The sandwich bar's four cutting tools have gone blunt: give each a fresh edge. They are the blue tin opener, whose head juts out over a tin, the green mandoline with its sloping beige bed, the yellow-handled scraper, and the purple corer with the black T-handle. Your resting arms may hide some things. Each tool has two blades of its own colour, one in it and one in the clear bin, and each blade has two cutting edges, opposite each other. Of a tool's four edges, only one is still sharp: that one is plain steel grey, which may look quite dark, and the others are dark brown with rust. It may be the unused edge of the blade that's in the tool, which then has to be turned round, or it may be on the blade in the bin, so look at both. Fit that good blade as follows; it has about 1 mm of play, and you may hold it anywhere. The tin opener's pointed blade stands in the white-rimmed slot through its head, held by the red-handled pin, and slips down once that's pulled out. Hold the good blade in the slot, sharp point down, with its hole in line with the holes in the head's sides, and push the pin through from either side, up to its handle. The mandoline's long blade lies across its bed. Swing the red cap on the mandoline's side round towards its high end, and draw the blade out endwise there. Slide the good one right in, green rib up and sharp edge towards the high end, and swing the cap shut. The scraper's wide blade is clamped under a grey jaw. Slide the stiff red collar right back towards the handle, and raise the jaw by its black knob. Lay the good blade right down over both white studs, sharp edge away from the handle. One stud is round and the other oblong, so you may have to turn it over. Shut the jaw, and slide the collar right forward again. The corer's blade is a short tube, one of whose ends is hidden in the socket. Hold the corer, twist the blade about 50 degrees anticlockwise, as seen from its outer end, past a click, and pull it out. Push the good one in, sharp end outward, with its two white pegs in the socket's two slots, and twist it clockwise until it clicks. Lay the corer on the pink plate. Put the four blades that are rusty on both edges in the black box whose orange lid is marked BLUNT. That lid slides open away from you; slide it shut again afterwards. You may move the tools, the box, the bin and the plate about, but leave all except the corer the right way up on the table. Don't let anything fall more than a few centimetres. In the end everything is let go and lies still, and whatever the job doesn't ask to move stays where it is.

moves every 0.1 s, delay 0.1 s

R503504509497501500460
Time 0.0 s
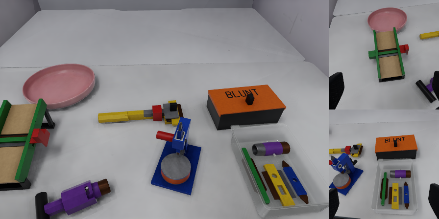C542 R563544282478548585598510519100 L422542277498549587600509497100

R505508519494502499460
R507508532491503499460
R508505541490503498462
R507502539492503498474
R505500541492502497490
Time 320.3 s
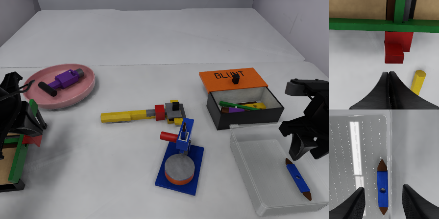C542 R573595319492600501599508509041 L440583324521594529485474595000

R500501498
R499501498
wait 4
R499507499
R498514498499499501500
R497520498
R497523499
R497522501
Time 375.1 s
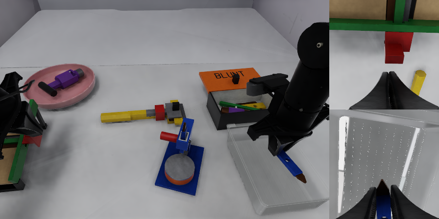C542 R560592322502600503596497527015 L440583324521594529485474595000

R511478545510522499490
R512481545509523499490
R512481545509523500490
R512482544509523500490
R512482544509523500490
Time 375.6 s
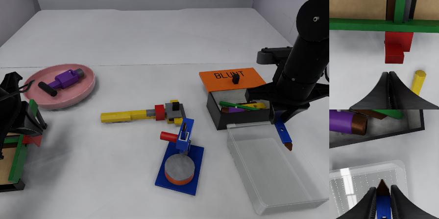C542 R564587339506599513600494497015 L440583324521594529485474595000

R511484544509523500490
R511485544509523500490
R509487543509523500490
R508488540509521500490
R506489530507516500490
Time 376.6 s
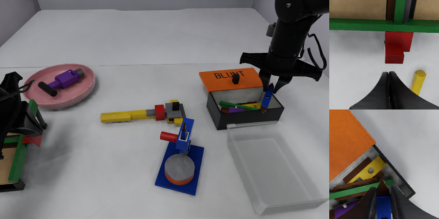C542 R569586363516596522586497450015 L440583324521594529485474595000

R499490514504505500490
R499490513504505500490
R498491514504505500490
R498492514504505500490
R497492514504504500490
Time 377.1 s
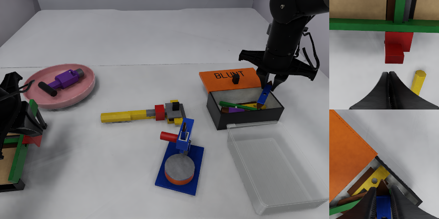C542 R569587367519595523582498443015 L440583324521594529485474595000

R497490511503503500490
R498489509503502501490
R498488507
R498489506
R498489506
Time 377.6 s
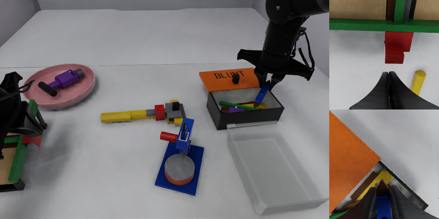C542 R569588369520595523580498441015 L440583324521594529485474595000

R498489506
R499490505
R499493503
R499495501
R499497500
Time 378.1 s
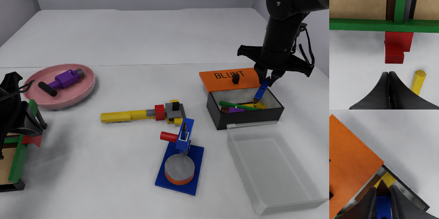C542 R569586370520595525580499440015 L440583324521594529485474595000

R499498500
R499498500
hold
hold
hold
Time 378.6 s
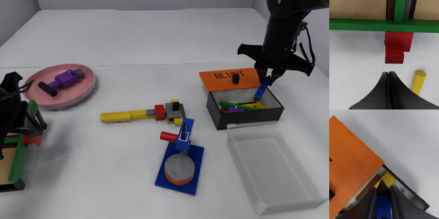C542 R569585370519595525580500440015 L440583324521594529485474595000

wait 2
R501508500 L498486497499499500540
R502516499 L496471495499499500540
R502524498 L495460493500499500534
R503532498 L494456492500500500514
R503531499 L496470494
R503527499 L498484496
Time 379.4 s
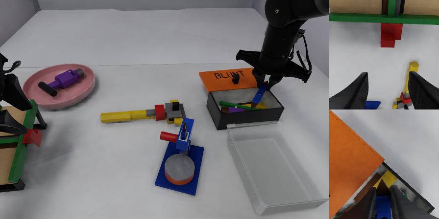C542 R568590369518595525580501440015 L438572322520594528485475596045

R503518499 L499495499
R503511500 L500497501
R503508500 L500497501
R503508500 L500497501
R503508499 L500498501
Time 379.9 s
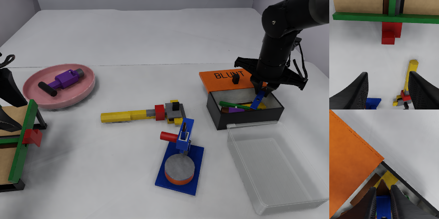C542 R568594369518595525580501440015 L438569322520594527484475596045

R503508499
R503507499500499499514
R502505499500500499512
R502505499499500499509
R501502499
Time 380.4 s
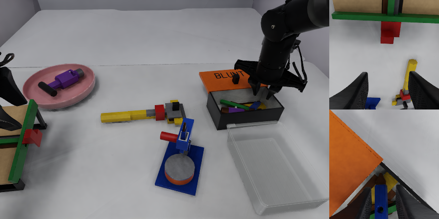C542 R569596369519595526580500440026 L438569322520594528484475596045

R501499500
R501498500
R498490498
R495483496500499500500
R491475496501496500500
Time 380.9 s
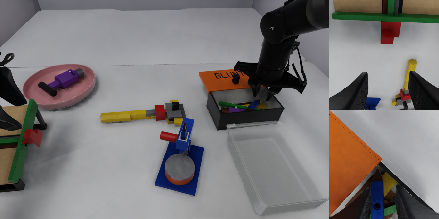C542 R569596369520595525580499440026 L438569322520594528484475596045

R489470497502493500500
R484473500502486500500
R482478503502482500500
R481484507502478500500
R480486509503477500500
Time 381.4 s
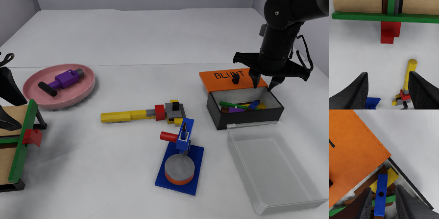C542 R566588368517594529588499452026 L438569322520594528484475596045

R479486512504476500500
R478484514506475501500
R478483515506475501500
R479483515506476501500
R484485512505483501500
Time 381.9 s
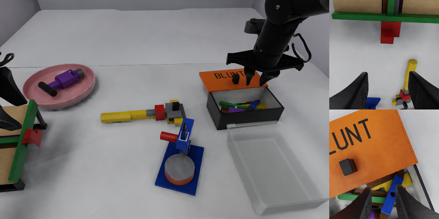C542 R560586371507594534599498483026 L438569322520594528484475596045

R486486511505486501500
R487487510505488501500
R487487510505488501500
R488488510504489502500
R488488510504489502500
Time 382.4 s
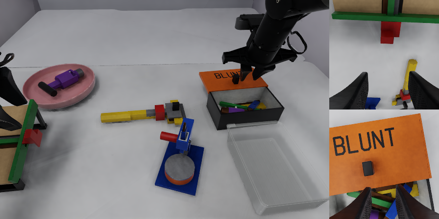C542 R556584374501593537600498503026 L438569322520594528484475596045

R488489510504489502500
R491491508504491501500
R494493507503495501500
R495494506503498502500
R496494505502499502500
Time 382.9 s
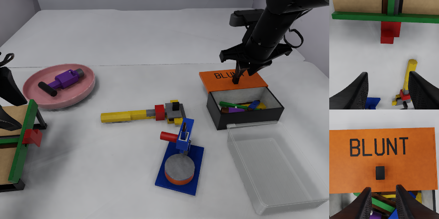C542 R554582375496592538599498515026 L438569322520594528484475596045

R496495505502500502500
R497495505
R497495505
R498496504
R498497503
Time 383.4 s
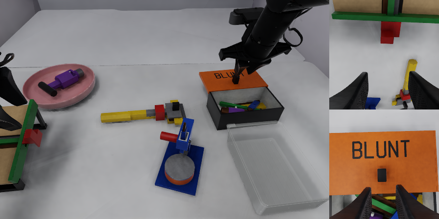C542 R553581376495592539599499515026 L438569322520594528484475596045

R499499502
hold
hold
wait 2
R500505503
R499511506
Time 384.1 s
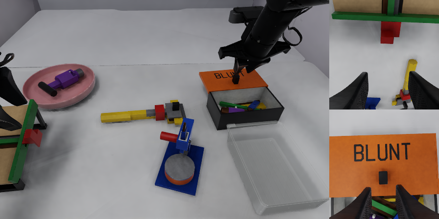C542 R553581377494591540599499515026 L438569322520594528484475596045

R499517509
R498521510
R498520510500499500500
R498518510
R499513507
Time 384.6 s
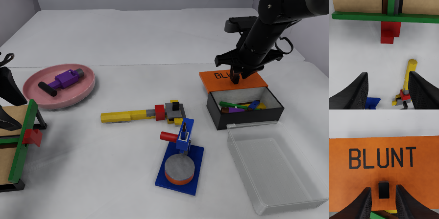C542 R552588380494592540599499516026 L438569322520594528484475596045

R500508505
R500504503
hold
hold
hold
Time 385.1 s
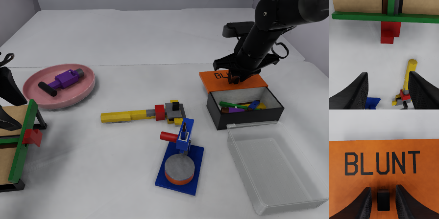C542 R552591382494592540599499516026 L438569322520594528484475596045

hold
hold
R500500500500500500482
R500500500500500500481
R500500500500500500491
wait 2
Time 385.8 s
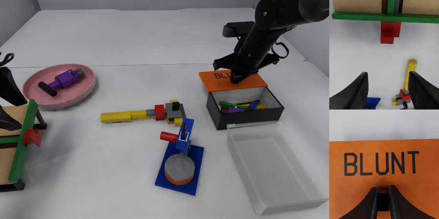C542 R552591382494592540599500516012 L438569322520594528484475596045

hold
R500500500500500500504
hold
R500500492
R501501484
R502502473
R503502465
R504502460
R505502458
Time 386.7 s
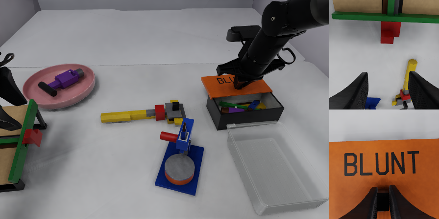C542 R553591374493591540599500516012 L438569322520594528484475596045

R505502462
R505502466
R503501474
R502501480
R501501488
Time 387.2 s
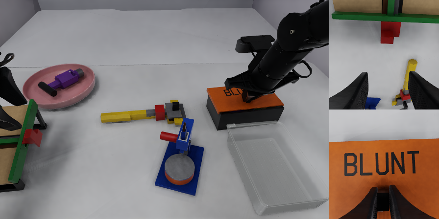C542 R555591361493591540599500516012 L438569322520594528484475596045

R501501492
R500501495
R500501496
R500501496
R500501496
R500501496
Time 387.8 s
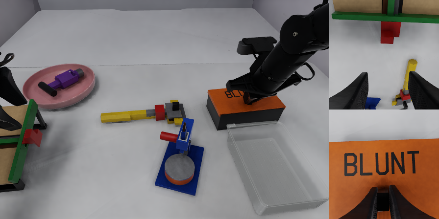C542 R555591360494591541599500515012 L438569322520594528484475596045

R500501497
R500501498499499500516
R500501498499499500516
R500500498499499500510
hold
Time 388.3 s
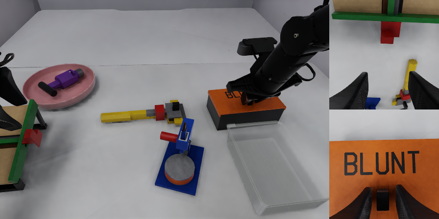C542 R556592359494591541599500516027 L438569322520594528484475596045

hold
hold
R500493496
R501486493
R502477489
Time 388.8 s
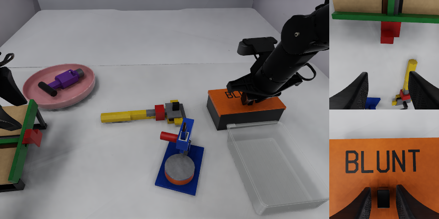C542 R555590358493591540599500516027 L438569322520594528484475596045

R502472487
R502474486
R502477487
R500487492
R499495495
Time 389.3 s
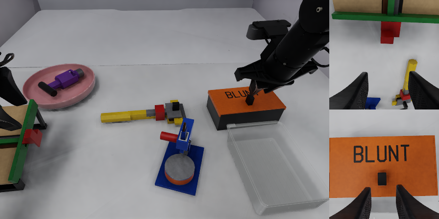C542 R557580354494591541599500516027 L438569322520594528484475596045

R499499498
hold
hold
hold
hold
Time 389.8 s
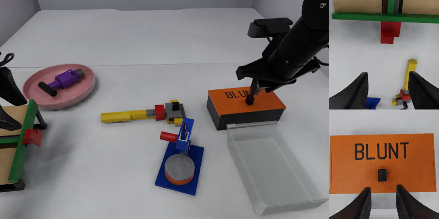C542 R557579353494591540599500516027 L438569322520594528484475596045

hold
hold
hold
hold
hold
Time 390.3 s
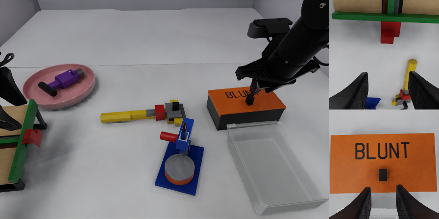C542 R557579353494591540599500516027 L438569322520594528484475596045

hold
hold
hold
hold
hold
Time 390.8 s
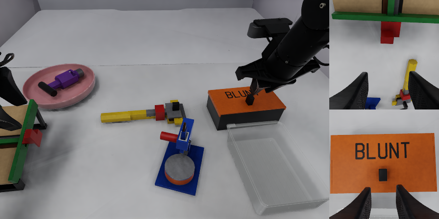C542 R557579353494591540599500516027 L438569322520594528484475596045

done
